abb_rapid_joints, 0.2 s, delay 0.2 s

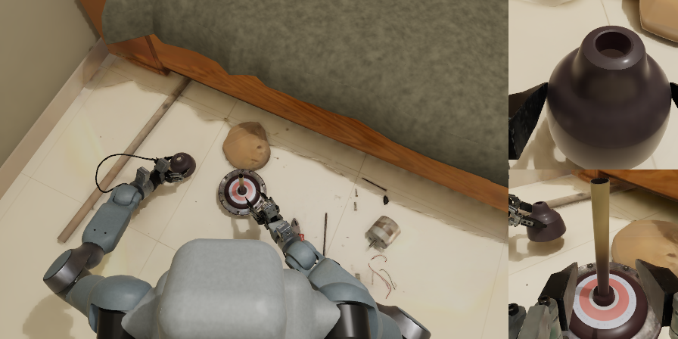R joints -75 51 -14 104 22 2 11, 386 -28 210, 77 53 -36, 57 -82 0, 49. L joints 48 -47 12 -59 -40 -4 24, 551 270 92, 67 -48 -56, -55 -83 5, 91. Camera 33 -37 1484, 33 0 -94, 2 -100 0
T_ROB_R: MoveAbsJ [-74.6,51.4,-14.0,103.8,21.5,2.5,10.7], vmax, fine, tool0;
T_ROB_R: g_MoveTo 49.2;
T_ROB_L: MoveAbsJ [47.9,-47.4,11.8,-59.1,-40.2,-4.2,24.2], vmax, fine, tool0;
T_ROB_L: g_MoveTo 90.8;

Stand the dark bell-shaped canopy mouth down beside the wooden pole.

T_ROB_R: MoveAbsJ [-74.6,51.4,-14.0,103.8,21.4,2.4,10.8], vmax, fine, tool0;
T_ROB_R: g_MoveTo 50.0;
T_ROB_L: MoveAbsJ [44.1,-53.6,14.7,-44.9,-35.8,-11.8,25.6], vmax, fine, tool0;
T_ROB_L: g_MoveTo 64.5;
